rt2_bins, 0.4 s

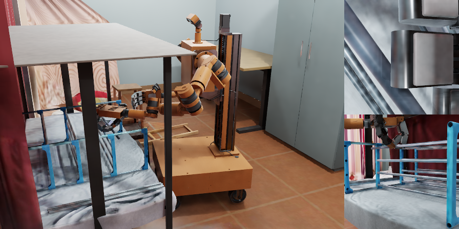R 321 -323 217, -5 99 12, -59 -12 80, 114, tips -131 -31 146, -225 -161 109, -204 -194 105, -174 -219 94. L 628 301 221, -8 -5 -100, 91 41 -9, 0, tips -140 68 118, -121 92 111, -67 84 92, -45 109 84. Base. Camera 587 2128 964, -17 -92 -34, -98 18 0

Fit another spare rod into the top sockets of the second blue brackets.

0 128 128 128 128 128 128 1 128 128 128 128 128 128 128 128 128 128 128 128 128 126 128 128 128 128 255 128 128 128 128 128 128 128 128 128 128 128 128 128 128 128
